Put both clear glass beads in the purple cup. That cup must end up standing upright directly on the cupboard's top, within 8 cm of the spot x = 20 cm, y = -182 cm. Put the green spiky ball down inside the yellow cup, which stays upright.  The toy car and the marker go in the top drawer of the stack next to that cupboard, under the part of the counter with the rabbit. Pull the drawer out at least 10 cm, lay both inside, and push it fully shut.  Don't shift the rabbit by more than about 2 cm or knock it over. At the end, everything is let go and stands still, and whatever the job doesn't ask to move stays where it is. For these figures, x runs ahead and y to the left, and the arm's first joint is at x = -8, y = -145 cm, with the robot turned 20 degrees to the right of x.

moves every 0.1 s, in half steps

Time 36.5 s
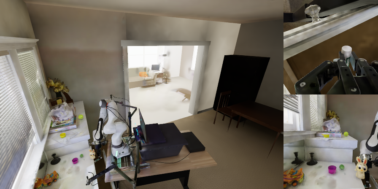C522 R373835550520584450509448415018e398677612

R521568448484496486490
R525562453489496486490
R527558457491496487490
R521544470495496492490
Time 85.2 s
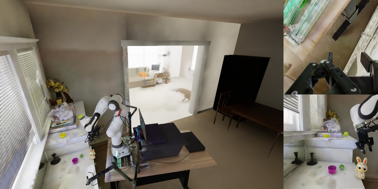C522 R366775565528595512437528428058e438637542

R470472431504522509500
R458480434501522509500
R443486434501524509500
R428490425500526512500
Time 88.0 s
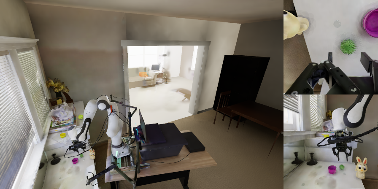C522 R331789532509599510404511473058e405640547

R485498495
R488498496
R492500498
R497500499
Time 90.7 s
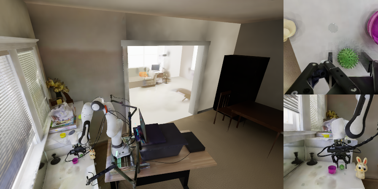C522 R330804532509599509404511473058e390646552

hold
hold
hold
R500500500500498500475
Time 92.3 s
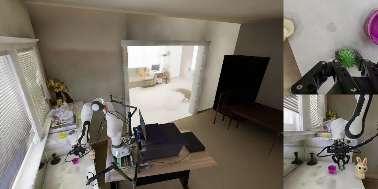C522 R329804532509599509405511472033e389647552

R504498500
R504498500
R503498498
hold
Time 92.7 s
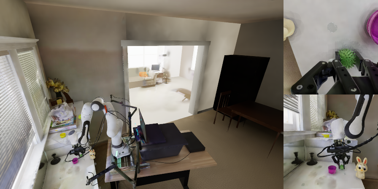C522 R330804532509599509405511472033e389647552

hold
hold
hold
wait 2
R498468501
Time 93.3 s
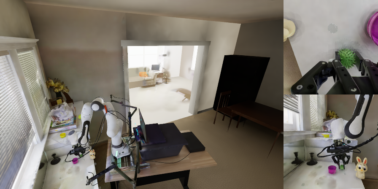C522 R330804532510599508405512472033e390646551

R497440502503500501500
R494392506508492505500
R495356510514486510500
R500330514516480514500
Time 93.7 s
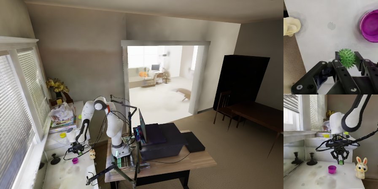C522 R328795531510599509405513471033e396643550

R507320519517478515500
R506320527514478515500
R503326534513480516500
R484336541506482513500
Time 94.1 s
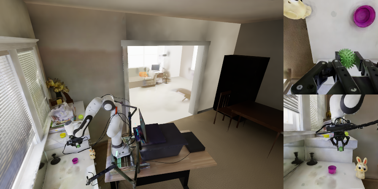C522 R326770533504599516408510461033e420637542

R464346544502484511500
R433362551497484509500
R407376551493486507500
R400408548491488504500
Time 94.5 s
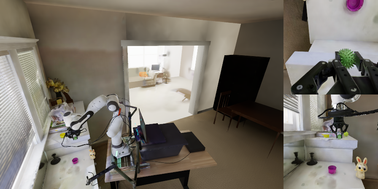C522 R319748539497598517412505454033e431636540

R399432543491490501500
R401454538490492499500
R421474525492494498500
R417480527492496498500
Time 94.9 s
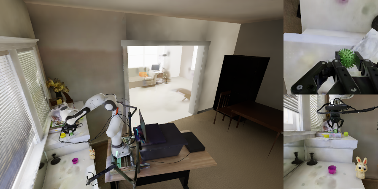C522 R306737544495599513414502449033e424636543

R413480528492494498500
R403474534492494498500
R417480530494496499500
R412484533494494499500
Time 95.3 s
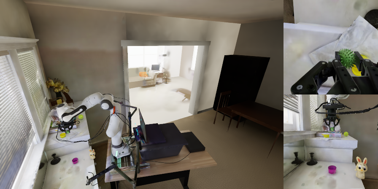C522 R295733547494599509416500446033e415637546

R408488535494494499500
R407490536494494499500
R412492538494494499500
R422506534495494496500
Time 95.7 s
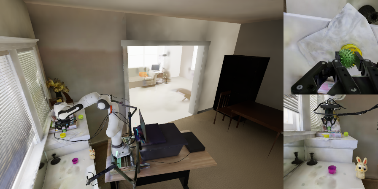C522 R286731549494600505417498444033e407639549

R436516530496494493500
R445522526496494493500
R453522523498496494500
R460520523500496496500
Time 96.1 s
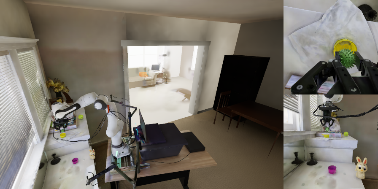C522 R279733551497600501419498441033e399642553

R465516523500496496500
R469514522
R470514524501498497500
R470516524501498497500
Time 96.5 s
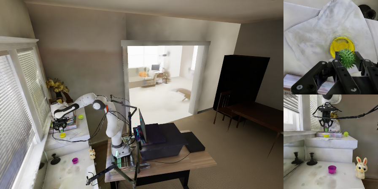C522 R276735552499600499420498439033e395644554

R476514522
R480510520
R484508520
R488506518
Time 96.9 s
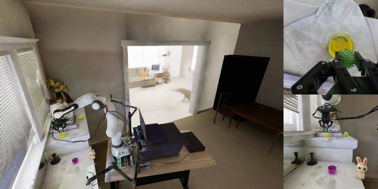C522 R275736552500600498421498439033e392645555

R490506518
R490506518
R492506517
R493504512
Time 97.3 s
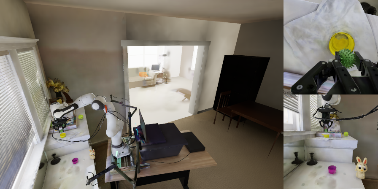C522 R274736554500600498421499439033e392645556

R494504506
hold
hold
hold
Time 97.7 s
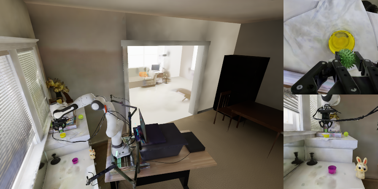C522 R273737555500600500421500438033e391646556

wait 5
R513504491
R522510486
R529514482
R530514480
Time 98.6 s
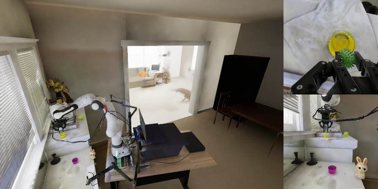C522 R274738554501600500421500439033e391646556

R526516485
R522516490
R517518494
R513518494
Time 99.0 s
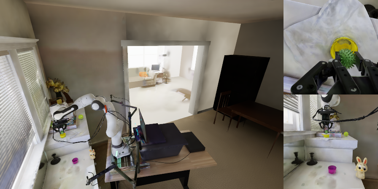C522 R276740553502600500421502438033e391646555

R508518495
R507520496502502506500
R505514497502502506500
R505512497502502506500
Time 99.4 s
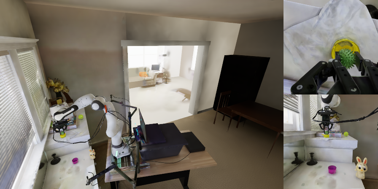C522 R277742552503600500421502439033e391646555

R502508496500502507500
R502506496500502507500
R502506496500500507500
R503504498
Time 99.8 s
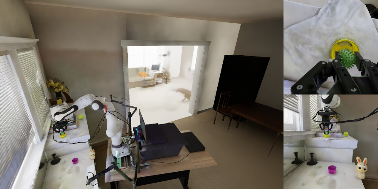C522 R276742552501600500421501439033e391646555

R506504498
R508500497
R507496500
R504496500
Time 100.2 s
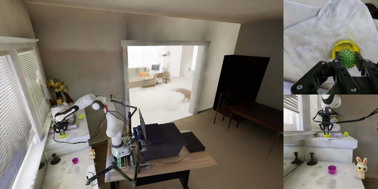C522 R277743552500600501421500439033e393645555

hold
hold
hold
R498502497
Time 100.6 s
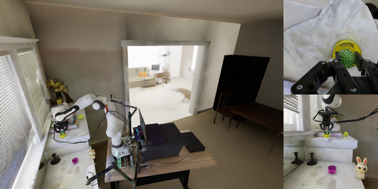C522 R277742552499600501421500439033e394644555

R496502498
R496502498
R496502498
R496502498
R496502498
R496502498
R496502498
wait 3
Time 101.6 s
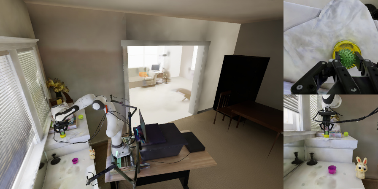C522 R277743552500600500421500439033e393645555

hold
R496498500
R496498500
R496498500
hold
R498498501499500498515
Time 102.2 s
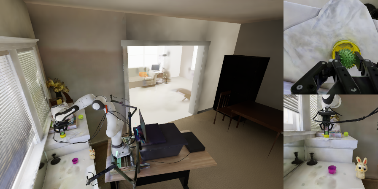C522 R277743552499600500421499439035e393645555

R500500500501500497515
R502500499501500497512
hold
R506498501
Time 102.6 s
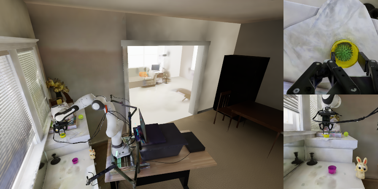C522 R276743552499600500421499439049e393645555

R506498501
R506498501
R506498501
hold
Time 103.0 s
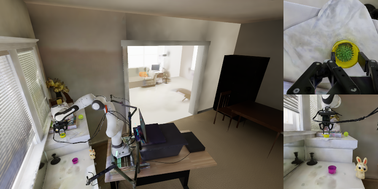C522 R277743552500600500421500439049e392645555

hold
hold
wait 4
R500480500
R500460500
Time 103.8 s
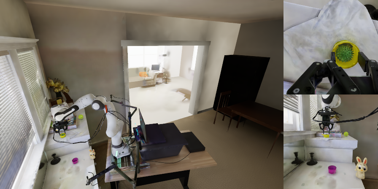C522 R277742552501600500421500439049e393645555

R505448482503496501500
R512442464504494500500
R525462439505492497500
R533484422505492497500
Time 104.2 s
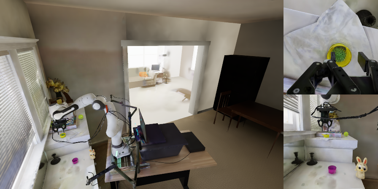C522 R277736547501600500422501437049e394644554

R536504415505492497500
R532510439505494497500
R535522444505496497486
R538528445505496497486
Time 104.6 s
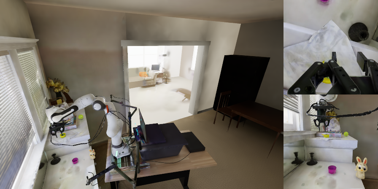C522 R281736533504600501426504433040e394644551

R540536436505494497489
R536530448504496500500
R534536445504496500500
R531542444503496501500
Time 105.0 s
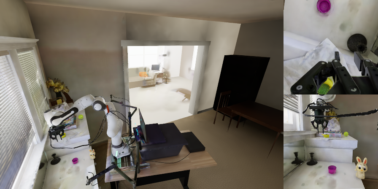C522 R286740523508600502428507431034e394644549

R530548436504496502500
R521544448
R520550446502496503500
R519556445500494504500
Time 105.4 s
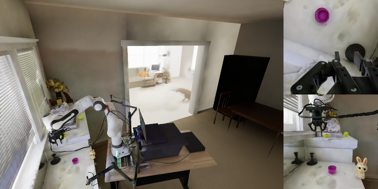C522 R290745514509600503430509429034e394644547

R519564438500494504500
R513556451500496504500
R517558449500496504500
R516562447500496504500
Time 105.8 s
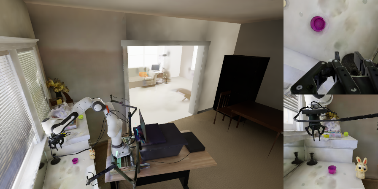C522 R294753505510599503433509427034e391645545

R519568440499494506500
R515558450499496506500
R516560447500496507500
R516562444500496507500
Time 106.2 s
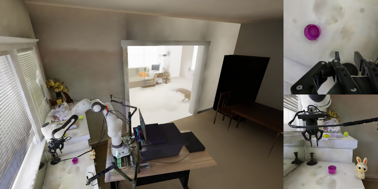C522 R296759497510599503435509425034e389647544

R518566436498494508500
R516556447497494507500
R515558445497494507500
R514560444498494508500e483514478
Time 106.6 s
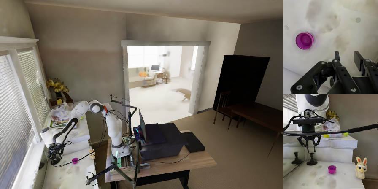C522 R300768487509600503438508422034e385649542

R516568437497494509500e481516474
R514558448498496508500
R513562451497496509500
R510566453497494509500
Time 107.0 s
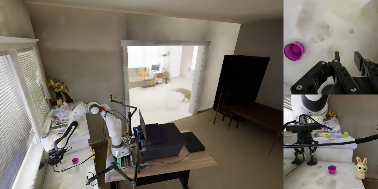C522 R303775478507600502440506420034e382652538

R509570451497494509500
R509562459497494509500
R507562467497496509500
R504556476497496509500
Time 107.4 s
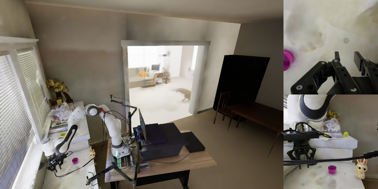C522 R305784471505600501443504418034e378655536

R502552484498496508500
R500546488498498508500
R501540490498498508500
R499534491498498508500
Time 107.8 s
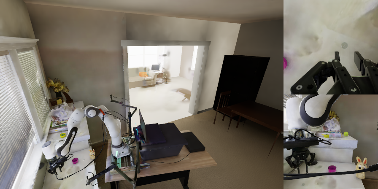C522 R305790468504600501445503417034e376658534

R500528493497498507500
R498526494497498507500
R498526494497500507500
R498526494498500508500
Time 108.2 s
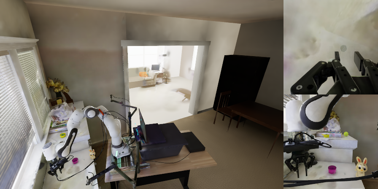C522 R306793467504600501446503416034e374659533

R498522497498500508500
R498516497497500507500
R497510499497500507500
R497508502497500507500
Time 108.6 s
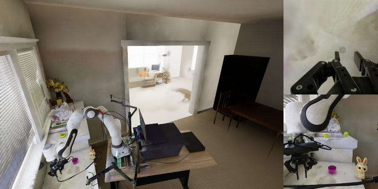C522 R306794466503600501446502416034e374660533

R497506502499500506500
R498506504
R502506503
R504504502
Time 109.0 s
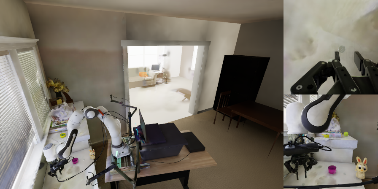C522 R305795466501600500446501416034e374660533

R504502502
hold
R501496502
R499494503
R499494503
R499494503
R499494503
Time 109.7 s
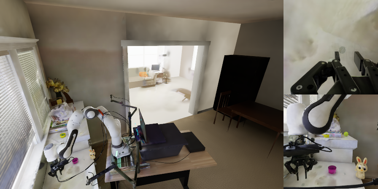C522 R305795466501600500446500416034e374660532

R501496502
hold
hold
hold
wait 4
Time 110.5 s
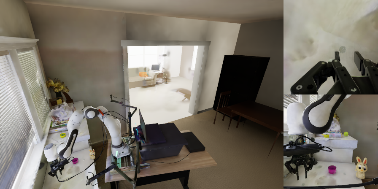C522 R305795467500600500446500416034e374660532

R501518502
R499534503
R499538503
R498546497
R497548492
